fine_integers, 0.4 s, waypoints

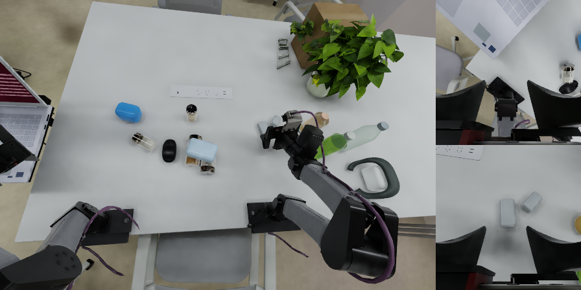R 308 -331 63, 85 16 -51, 18 -98 -1, 86. L 135 441 213, 30 28 -91, 70 -71 1, 87. Camera 7 3 707, 36 -14 -92, -5 -99 14
30786,-33071,6298,-26312,-2349,-15053,8646,13513,44115,21253,-27095,-11140,-5924,8700

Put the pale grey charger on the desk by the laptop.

34365,-33166,4644,-25798,-3145,-15756,7402,13548,44142,21270,-27019,-11207,-6014,8700
